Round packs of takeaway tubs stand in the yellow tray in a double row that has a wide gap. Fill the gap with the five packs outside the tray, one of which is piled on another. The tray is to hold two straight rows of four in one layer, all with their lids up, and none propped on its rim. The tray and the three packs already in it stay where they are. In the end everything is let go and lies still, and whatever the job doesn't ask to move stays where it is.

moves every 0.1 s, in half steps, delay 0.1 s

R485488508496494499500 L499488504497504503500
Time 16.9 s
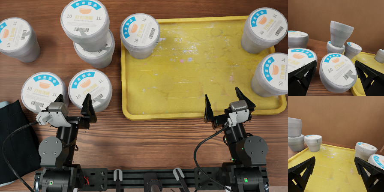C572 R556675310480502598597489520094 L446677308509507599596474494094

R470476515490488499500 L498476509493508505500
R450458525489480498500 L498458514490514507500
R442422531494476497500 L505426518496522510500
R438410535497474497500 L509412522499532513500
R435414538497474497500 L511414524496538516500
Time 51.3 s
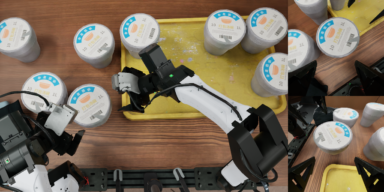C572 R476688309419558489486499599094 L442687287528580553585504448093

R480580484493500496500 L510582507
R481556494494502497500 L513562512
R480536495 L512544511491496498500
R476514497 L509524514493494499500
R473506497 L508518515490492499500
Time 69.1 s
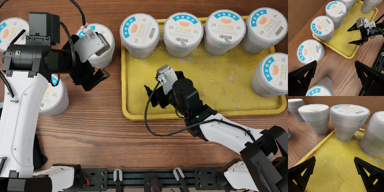C572 R507699329448550570581501559093 L465660325548581534557501418094

R421452476501472501500 L430522460496502507500
R421456474501474501500 L432522459497502506500
R421458471501474501500 L432524462497502506500
R421466468500474500500 L433526460496502504500
R424472468499474499500 L433528460496502504500
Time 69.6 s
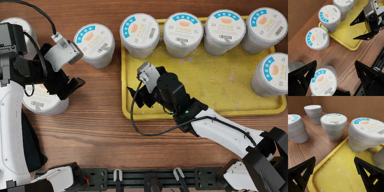C572 R491690326437549560569501572093 L448660319542582538562504422094

R422472466499474499500 L435532459496504502500
R422472466499474499500 L436534460496504502500
R421474465500474497500 L439536460497506500500
R421478465500476497500 L440540461496506499500
R419482464500474497500 L442546463494508497500
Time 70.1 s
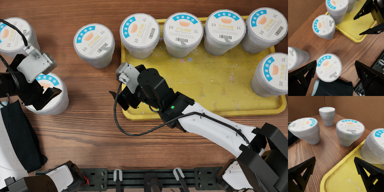C572 R476685322429551549557501582093 L430662313537583541566508425094

R419484464499474499500 L442552466493508496500
R419488467499474499500 L443560467491508495500
R418492465500472497500 L443562467493508493500
R418496465500472497500 L446562467491510492500
R416500464500470497500 L449564467493510490500
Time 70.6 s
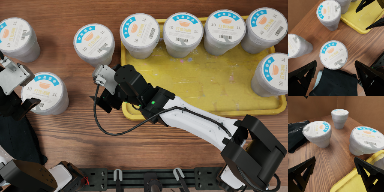C572 R460682318423552536543501590093 L414667307533584542568509427094

R419504464500472497500 L453564468493510490500
R425506466500474497500 L459560471494508489500
R444506470500478497500 L475552477494508489500
R454508474500482497500 L482550481495508490500
R461508475500484497500 L488548484494508492500
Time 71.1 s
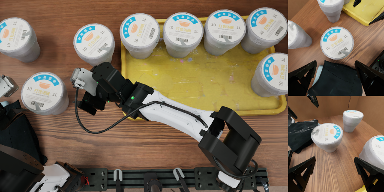C572 R446683315419554524529501596093 L403675303535585540567507427094

R464510475500486497500 L491548483493506490500
R466512475499486499500 L494546483493504490500
R474510476499490499500 L498542485493504490500
R479510478499492499500 L502544486491504489500
R481510480499492499500 L507546487491504489500
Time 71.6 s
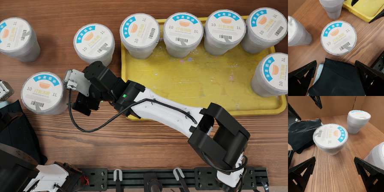C572 R441685314418554519524501597093 L398678302535584541567508426094

R481514480499492499500 L507548487491504489500
R481516480500492497500 L508546486491504489500
R482514481501494499500 L509544487491502489500
R485506481 L512540487491502489500
R487502482 L515536487492502488500
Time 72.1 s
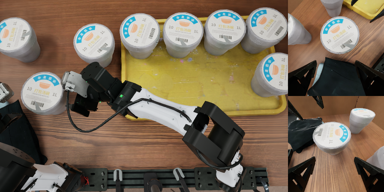C572 R439688313418555517521501598093 L397681301535584540566508426094

R488498484 L515532487492502488500
R489498485 L515532489492502488500
R489500485 L517532491492502488500
R489500485 L517532491492502488500
R491500486 L512524492493502490500
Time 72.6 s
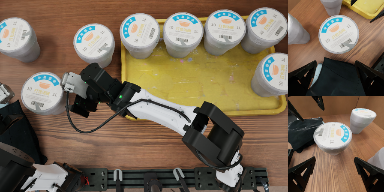C572 R439688312418555517520501598093 L397683300537584539566506425094

R495500493 L507512495496502496500
L504504498
hold
hold
hold
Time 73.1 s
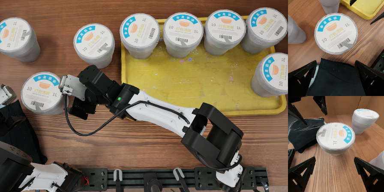C572 R438688311418555516519501598093 L398685300539584537566502425094

hold
R493528505 L506528505
R485558505 L509556511
R483586504 L519572512
R486600498495500493500 L526574513497500494500
R487578496495500493500 L529554516495498493500
R487556496494500495500 L529532516495496493500
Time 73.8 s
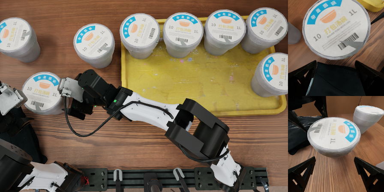C572 R433698313417553517519499598093 L400697302538585537564505424094

R480526498 L526510519498496496500
R472502504 L525502520498494496500
R467490494 L532494518500496494500
R468494484497498500500 L539490517501496493500
R476500476494496500500 L537486513504496493500
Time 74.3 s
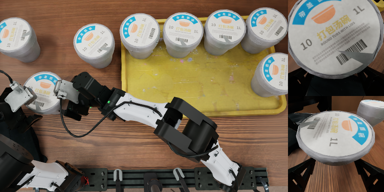C572 R428702313417554517519499598093 L404702305539585536565502424094

R475496469494492503500 L540484512505500491500
R476494467494492503500 L540482510505502488500
R477494466494492503500 L537482510505504488500
R477468468496492507500 L533472514509504490500
R478444471498492511500 L530460517512506492500
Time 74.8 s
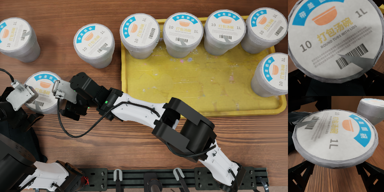C572 R427703313418554518520498598093 L405702305537585536567502426094

R485416472499492513500 L532438518512506492500
R490390475499492513500 L533416520514506494500
R498386476499494513500 L536414523515508495500
R499382480501494517500 L532424527518506498500
R501384482504494520500 L529436527518506498500
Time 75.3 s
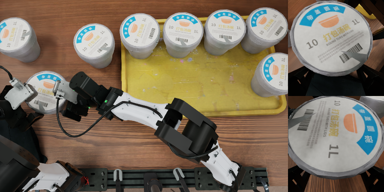C572 R429702313421559517521500598093 L407696305539585535566500425094

R502392480504494520500 L528442526517504496500
R506402481502494518500 L531446526515504495500
R506412479501494517500 L532452521515506492500
R510418480499494516500 L535456521514506491500
R512420481499494513500 L536456520514506491500
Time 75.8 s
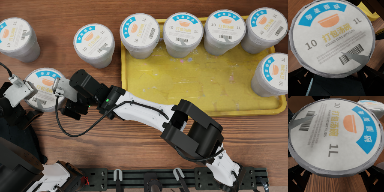C572 R431697313421558519522499597093 L408692305538585536566502425094

R511420483501494514500 L536456520515506492500
R508420483501494517500 L532456521515506492500
R503426481501492517500 L529460521515504492500
R502428483501492514500 L528462520515504492500
R501428482502492515500 L525462520514504494500
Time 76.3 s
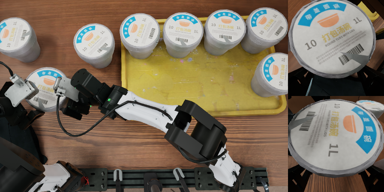C572 R432696313421558519523499597093 L410691305539585535566501425094

R499428483501492517500 L525462520514504494500
R498434482501492514500 L523468519514504494500
R496442480501492514500 L520474516512504492500
R493448478499492513500 L518478513510504493500
R492456476498490511500 L516482512508504494500
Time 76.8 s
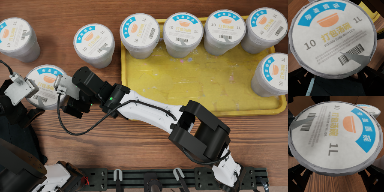C572 R433692314420557520524499597093 L411688306539584537565503424094

R491458478499490510500 L516484512508504494500
R491460478499490510500 L516486512508504494500
R491460478499490510500 L516486512508504494500
R512460473498492509500 L546484509508506488500
R534464466495492506500 L574482508511510483500
R557462468495496506500 L595482509510514480500
R564464469495496506500 L602484510512514478500
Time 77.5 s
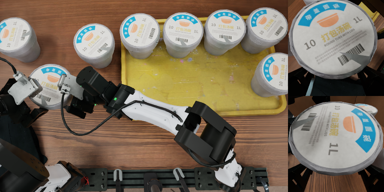C572 R438691313421558521526500597093 L415687307541583537563503422094

R567468472496498504500 L604490511512516478500
R567470472497498506500 L604494511512516478500
R568474473497502506500 L605492513510516477500
R568476476497504503500 L608488512510516477500
R567476480497506503500 L607482514509516476500
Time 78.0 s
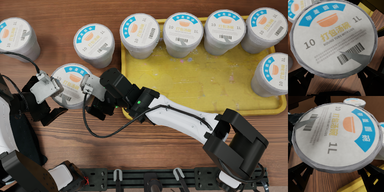C572 R456690312424560526533502594093 L432688308549580535554503416094

R567476483496506502500 L607480511509518476500
R569478484496506502500 L609478511507520474500
R567480486496508502500 L609476511506520473500
R567482489496508502500 L610472514506520473500
R566484490494508500500 L610470517505522474500
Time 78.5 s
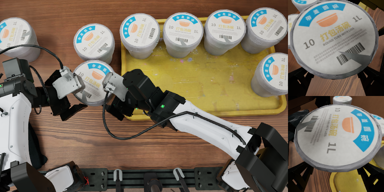C572 R473687312429562534544502590093 L449686312556577531544504410094

R566488493496508502500 L608468518503522476500
R566490493496508502500 L608468521503522476500
R565492494496506502500 L609470524503520479500
R563492493496504502500 L607470525502520480500
R562494492497500503500 L607470522501520482500
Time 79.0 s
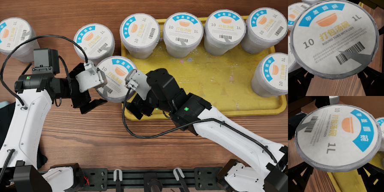C572 R489684314435564541555502584093 L466685316562574525533504406094

R560498490497500503500 L607472520499520483500
R560500490497498503500 L608474518501520484500
R559502492496498502500 L610474517501520484500
R559502492497498503500 L611474515501520484500
R559504492497498503500 L610476514499520483500
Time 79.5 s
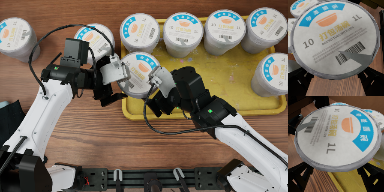C572 R506683315440565546563503577093 L483684320565574519524504403094

R559506489497498503500 L612476511499522483500
R559506486497498503500 L612476508499524483500
R559508486496498502500 L615476505501524484500
R557508485496498502500 L615476502501524484500
R556510484497500503500 L616478501501526484500
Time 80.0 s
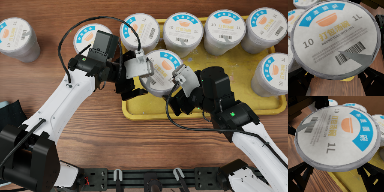C572 R522683316446566551571503570093 L500685323568573512514503401094

R557510482497500503500 L617478497501528484500
R556510481496500504500 L619478492501528482500
R554510482496500504500 L619478492501530482500
R552512482496500504500 L618478489499530483500
R552514482496500504500 L620478485498530482500
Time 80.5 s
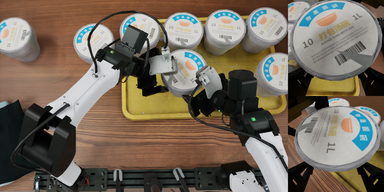C572 R539683316453567557579504561093 L518686325569572504503503400094

R550512487496498507500 L618480481496530480500
R549510491498496509500 L618482478495530482500
R549506497499496507500 L619482477495530482500
R550500502502496507500 L618482475495530482500
R550502508502494507500 L618484475495530482500
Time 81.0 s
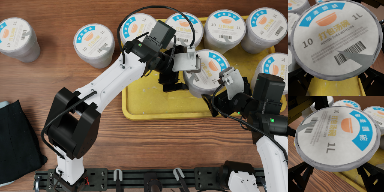C572 R555685315460568561585504552093 L535687327570571496492502400094

R549498509505494507500 L618484475495528482500
R524492509506490508500 L594480472496524480500
R519492509509488508500 L585482470495522482500
R516492512509488508500 L584484468495522482500
R519494515509490508500 L588488469495524482500
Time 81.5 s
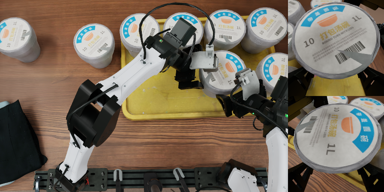C572 R567688315464570562589505546093 L548690329571570491486502401094

R508492512507488510500 L572488466494522483500
R498494511509486511500 L565486465496520483500
R492494509509486511500 L559484465496518483500
R492498509508486512500 L559484465496518483500
R489500506506488511500 L559486465496520483500
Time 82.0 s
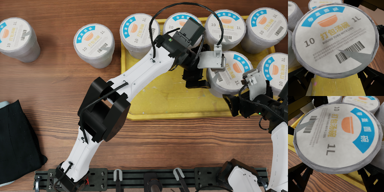C572 R573690316465570562589505545093 L554692330571570489483501401094

R487504505505488513500 L558488464496520483500
R486504503505488513500 L558486464496520483500
R485510502503488514500 L558488461497520486500
R483508501503488514500 L555486461497520486500
R476506500505486515500 L551484460497518486500
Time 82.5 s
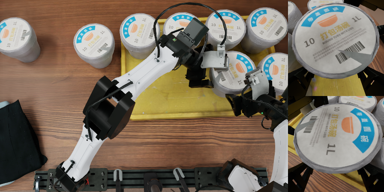C572 R575692317467570563590504544093 L557694331571569488482501402094

R474504498505486515500 L546480458498518485500
R472502498505486515500 L544480459498518485500
R472502498504486517500 L545480457498518485500
R470504497504488517500 L545480457497518486500
R472502498504488517500 L544482459497518486500
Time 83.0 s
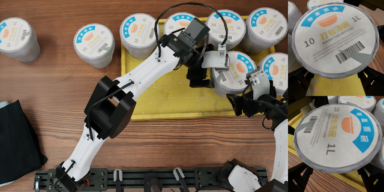C572 R576692317467570563590503544093 L557694331571569488482501402094

R470502497502488515500 L544480459498518485500
R470504497502488515500 L545480457497518486500
R472518498501486520500 L552492455496520483500
R473530500501486523500 L560500455498520482500
R472532498500486524500 L559502454496520483500
R469534493500486524500 L556506448494522486500
R467530494500486524500 L555506450494520486500
R469526496501486523500 L556502451495520485500
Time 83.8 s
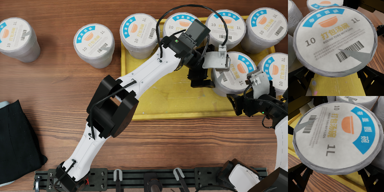C572 R578696318465570563590505544093 L559697332572569489482502402094

R469522496501486523500 L556498451498520485500
R466516493502486521500 L555492450497520486500
R466518493501486523500 L553496448497522486500
R466520493501486523500 L555498450495522485500
R467522494501486523500 L555498452497520486500
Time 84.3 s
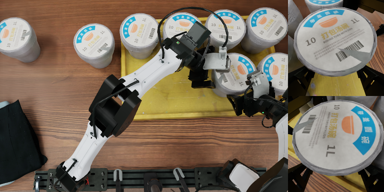C572 R579699318464570562589508544093 L560700332572569489482502402094

R466514493502488521500 L555492452498520485500
R464514492502488521500 L553490448495520485500
R463514490501488520500 L552490447495522485500
R464514489501488520500 L552490447495522485500
R464514489499488521500 L552490447495522485500
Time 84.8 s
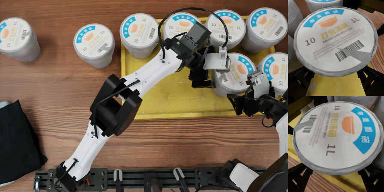C572 R579700319463569563589508545093 L560701333572569489483503402094

R464514489499488521500 L552490447495522485500
R464514489498488520500 L550490446495522485500
R464512489498488520500 L552490447495522485500
R464514489498488520500 L550490446495522485500
R470520486495492517500 L533496470498516487500
R475526480494494516500 L517502494501510493500
R481528477492496514500 L502502504503506494500
R488530472491496513500 L489502517505504494500
